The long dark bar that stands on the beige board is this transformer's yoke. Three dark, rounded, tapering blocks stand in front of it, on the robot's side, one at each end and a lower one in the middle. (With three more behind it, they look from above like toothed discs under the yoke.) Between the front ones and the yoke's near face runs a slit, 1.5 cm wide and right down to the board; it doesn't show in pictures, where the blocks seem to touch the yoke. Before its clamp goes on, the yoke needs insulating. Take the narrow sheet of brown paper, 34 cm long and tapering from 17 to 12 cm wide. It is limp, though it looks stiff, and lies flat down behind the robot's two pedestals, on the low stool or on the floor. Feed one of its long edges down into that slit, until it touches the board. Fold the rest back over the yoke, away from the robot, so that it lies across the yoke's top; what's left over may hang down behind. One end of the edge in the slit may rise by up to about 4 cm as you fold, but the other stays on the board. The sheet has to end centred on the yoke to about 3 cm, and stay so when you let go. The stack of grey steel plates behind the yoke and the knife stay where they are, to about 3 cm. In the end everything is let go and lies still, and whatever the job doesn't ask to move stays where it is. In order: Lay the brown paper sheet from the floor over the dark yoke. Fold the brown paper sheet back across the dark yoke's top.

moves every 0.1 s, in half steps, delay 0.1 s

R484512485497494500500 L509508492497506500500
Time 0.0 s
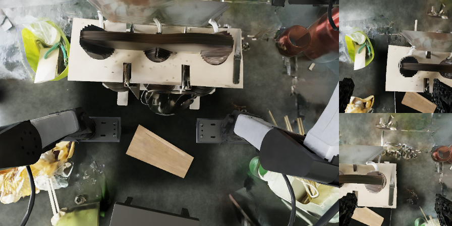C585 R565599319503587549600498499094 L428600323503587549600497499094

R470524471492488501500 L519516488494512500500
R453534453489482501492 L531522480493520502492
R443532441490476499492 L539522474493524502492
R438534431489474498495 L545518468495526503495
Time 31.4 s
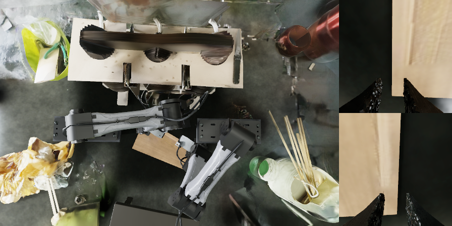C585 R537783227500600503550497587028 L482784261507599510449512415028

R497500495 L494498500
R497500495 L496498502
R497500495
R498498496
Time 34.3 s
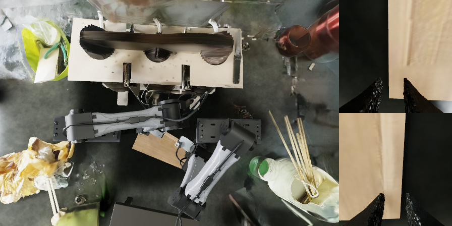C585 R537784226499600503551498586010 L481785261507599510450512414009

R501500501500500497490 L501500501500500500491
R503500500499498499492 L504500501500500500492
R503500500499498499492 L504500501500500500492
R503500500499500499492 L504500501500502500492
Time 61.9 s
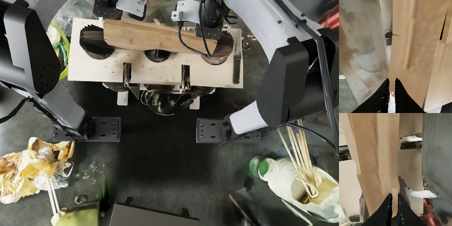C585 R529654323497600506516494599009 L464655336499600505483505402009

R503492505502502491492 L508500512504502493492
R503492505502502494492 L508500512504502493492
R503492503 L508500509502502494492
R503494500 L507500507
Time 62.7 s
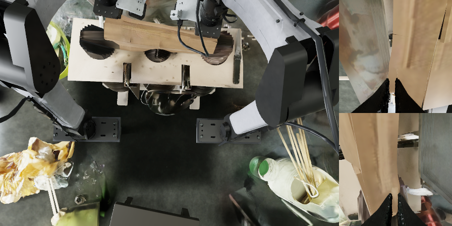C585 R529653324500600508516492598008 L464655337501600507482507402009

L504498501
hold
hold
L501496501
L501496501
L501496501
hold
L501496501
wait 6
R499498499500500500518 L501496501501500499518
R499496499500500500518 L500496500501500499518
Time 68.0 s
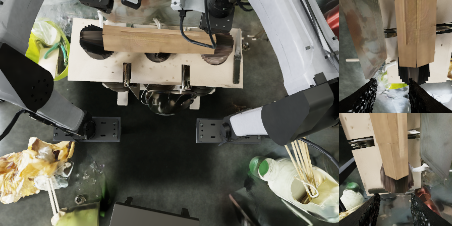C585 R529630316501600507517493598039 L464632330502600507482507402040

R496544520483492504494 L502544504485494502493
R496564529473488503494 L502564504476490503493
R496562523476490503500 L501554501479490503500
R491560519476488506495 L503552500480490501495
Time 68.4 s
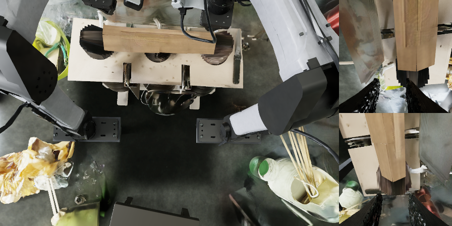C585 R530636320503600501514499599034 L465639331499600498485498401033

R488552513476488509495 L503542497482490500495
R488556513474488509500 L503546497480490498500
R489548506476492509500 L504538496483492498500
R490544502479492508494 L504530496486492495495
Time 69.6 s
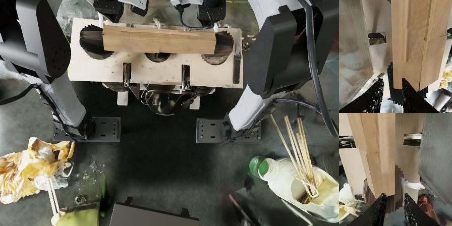C585 R529646327501599489506511599024 L465650330496599485490484402024

R495524485483498507500 L503508497494494495500
R495522485483498507500 L501504499494494495500
R495522485485500505500 L501504499494494495500
R495522485485500505500 L501504499494494495500
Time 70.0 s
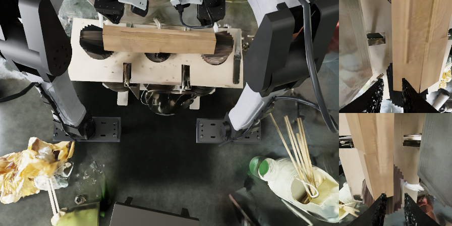C585 R528646327501599488505512599024 L465650330496599484491483402024

R495520485486500504500 L501504499494496495500
R496514486487500502500 L501502499496498496500
R498508487492500501500
R502502489494500500500 L503496500
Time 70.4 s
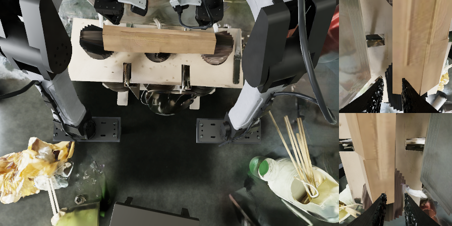C585 R527649326498599483504517599024 L465652330499598481493481402024

R502498491 L501496499
R502498491 L500496497
R502500494 L498498496
R501500496 L498500496
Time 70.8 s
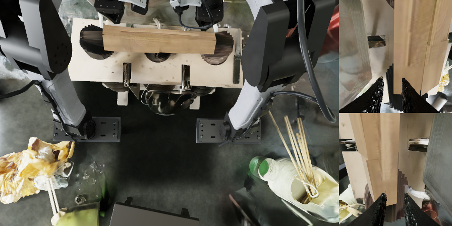C585 R528649326498598482504518598024 L465651330499598482493482402024

hold
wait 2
R501508496494500500500 L500508497496500502500
R501516496490500499500 L500516497492500501500
R501524496486500501500 L498520496489500501500
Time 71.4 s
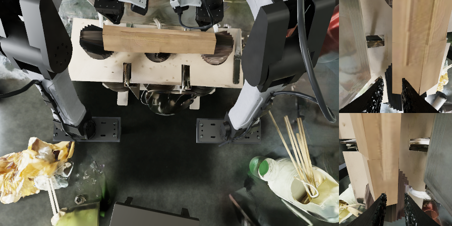C585 R528649325498598481504519598024 L465651330499598480493480402024

R501528499484500500500 L500518497489500501500
R500522500487500502500 L500510500493500499500
R497514503490500502500 L500508500493500499500
R498512506493500502500 L499510499493500499500
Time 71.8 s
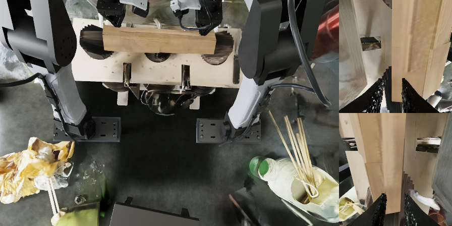C585 R528654324499596474505526596024 L465655330498597475494475403024

R498510506493500502500 L499510499493500499500
R498510506 L498508496
R498510506 L500506497
R498510506 L500504497
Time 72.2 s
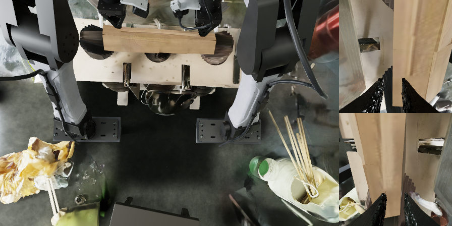C585 R528655324498596471505529596024 L465657329498596472494472404024

R498510506 L499504499
R499510507 L499504499
R499510507 L499504499
R499510507 L499504499
R499508507 L499504499
R499508507
R499506507 L500504497
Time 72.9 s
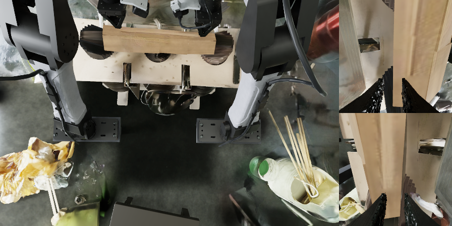C585 R528655324498595470505531595024 L465657329498596472494472404024

R499506507 L500504497
R499506507 L500504497
R499506507
R499506507
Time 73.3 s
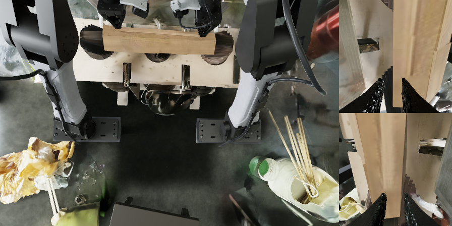C585 R528655324498595469505531595024 L465657329498596471494471404024

R499506507
R499506507
R499506507
R496504504 L501498501
R496500502 L503498500
R496500502503500500476 L503498500501500499476
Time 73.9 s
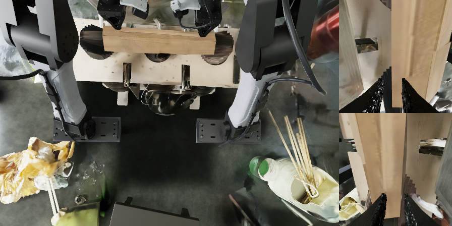C585 R528655324498595469505531595024 L465657329498596471494471405024

R496502502503500500476 L503498500501500499476
R497502503503500500492 L501496501503500500492
R496502502503500500492 L501496501503500500492
R496500502503500500492 L501496501503500500492
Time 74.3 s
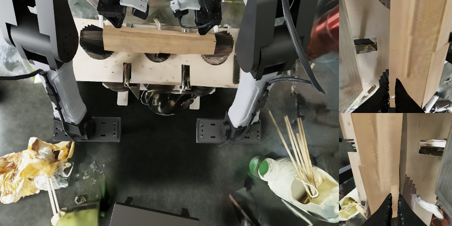C585 R528655324498595469505531595008 L465657328498595470494470405009

L501496501
L503496503
L503496503
L503496503
L501496501
L501496501
L501496501
L501496501
L500496503
L500496503
L500496503
L500496503
L500496503
hold
L501496501
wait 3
R499494499504500498492 L500492500503500500492
R497490497507500498492 L500488500506500500492
R499478499513500498492 L501476501514500499492
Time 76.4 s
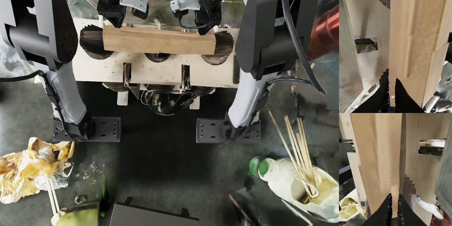C585 R528656324498595470505530595008 L465656329499596472494472404009

R499466499518500497492 L500468503518500500492
R497454500525500498492 L500464503523502501492
R497446500530500500492 L502464504527504503492
R499442501533502499492 L502468507530504505492
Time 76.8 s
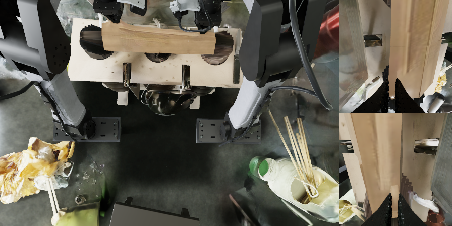C585 R528653324498598479505522597008 L465650329500598482494482402009

R502446504535502499492 L504468511533504505492
R502450507535502499492 L505466518536504505492
R502452510538502499492 L506466521537504506492
R502462510528502498492 L503480521527502505492
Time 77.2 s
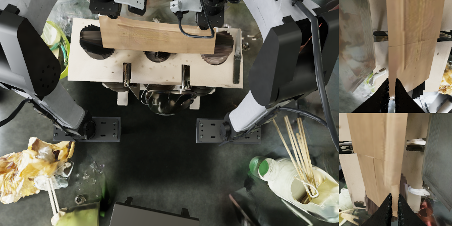C585 R527646324497600497506503600008 L465642329499600500492500400009

R503472508518502497492 L503494518517502505492
R503482508510502498492 L503506518510500504492
R503486503505502497492 L504512514506500502492
R504486501 L504512511
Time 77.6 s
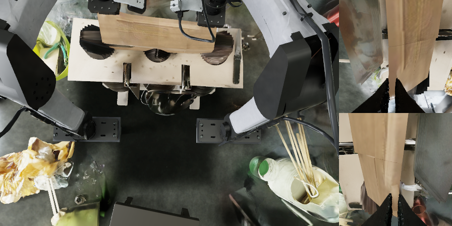C585 R527645325496600503506497600008 L465640330498600506492505400009

R503486500 L504510511
R503486500 L503508508
R503486500 L502504507
R503488500 L502504504
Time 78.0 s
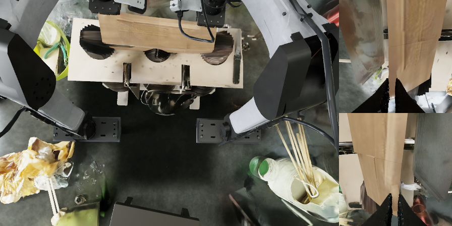C585 R527644325497600504507496600008 L465641331498600507492507401009

R501490499 L501504501
R501494499 L500504500
R501496499 L501504499
R501496499 L501504499
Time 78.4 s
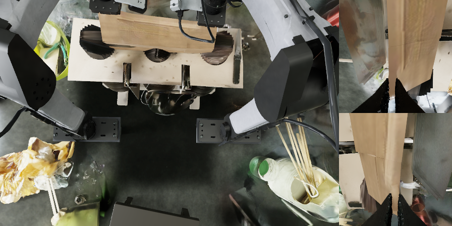C585 R527643325498600505507495600008 L465641331497600508492508401009

R501496499 L501504499
R501496499 L500504500
L500504500
L500504500
L500504500
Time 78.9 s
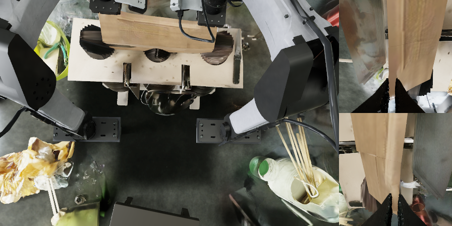C585 R527643325498600505507495600008 L465641331497600508492507401009

hold
hold
hold
hold
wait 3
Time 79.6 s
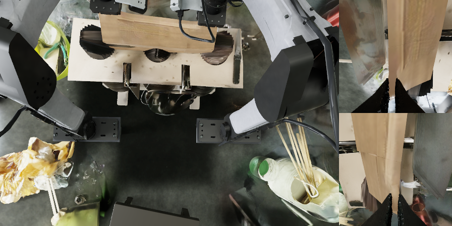C585 R527643325498600505507495600008 L465641331497600507492507401009

hold
R500504506 L500504503
R501506508 L501508508499502499492
R502514513499502499492 L500516516
R503520518 L500522521497504497492
R503528521494502498492 L499522526498504496492
R500536524493504499492 L500522527497506495492
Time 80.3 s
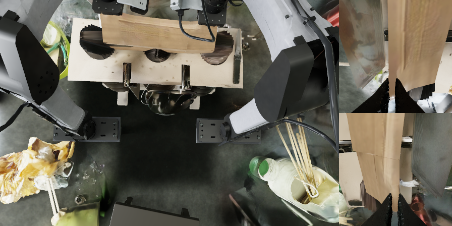C585 R528642326498600506507494600008 L466645333496600505491505400009

R500546524491504498492 L499522528498504493492
R500548521491504498492 L500522527499504492492
R501546523494502498492 L502518525501504490492
R501542523494502498492 L500516521502502491492
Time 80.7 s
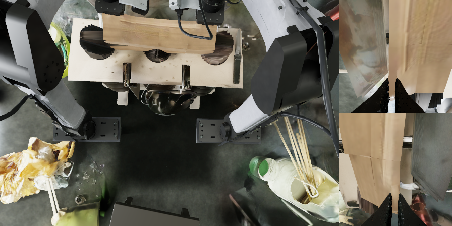C585 R528646327500600503507497600008 L466650335497600502490502401009

R501540523 L501518517499502492492
R503536518 L499514513501500493492
R501536517 L499514510500500494492
R502538515496502499492 L499514507501500493492
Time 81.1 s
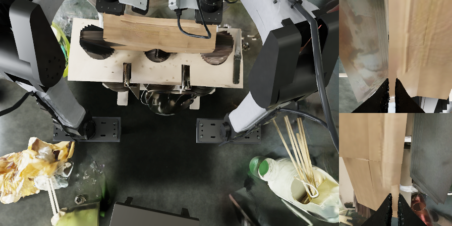C585 R528648328501600502507498600008 L466653336498600502489501401009

R501542514494502498492 L499518507499500492492
R502544513494502498492 L499520507498500493492
R501540511494502498492 L499514507498500493492
R501534508 L499508507500500494492
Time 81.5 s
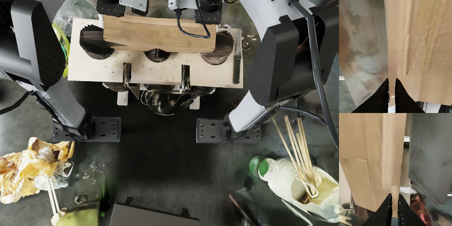C585 R528649329502600502507498600008 L465655337499600501489501401009

R502534507494502500492 L500504506501500493492
R502534507494502500492 L500502506501500493492
R500532506494502500492 L499500504500500494492
R502528504 L499498504500500494492
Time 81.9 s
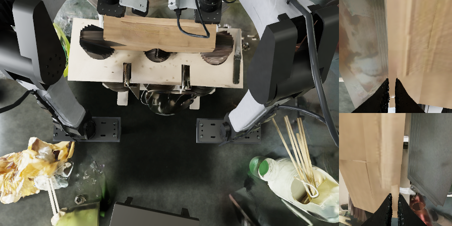C585 R528651330502600501507499600008 L465656337500600501489501401009

R500520500 L500498503
R500512497
R500508494
R500506494
